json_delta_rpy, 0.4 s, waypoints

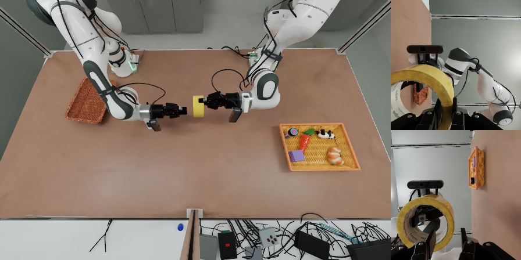R 462 -40 220, -2 100 0, 0 0 -100, 40. L 458 44 308, 2 -100 0, 0 0 100, 18. Camera 822 23 938, -33 -1 -94, 0 100 -1

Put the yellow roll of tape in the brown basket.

{"right": {"position": {"x": 0.1, "y": 61.3, "z": -0.9}}, "left": {"position": {"x": -0.5, "y": 0.5, "z": 0.8}, "rotation": {"roll": -0.1, "pitch": -0.1, "yaw": 0.0}, "grip": 0.00}}
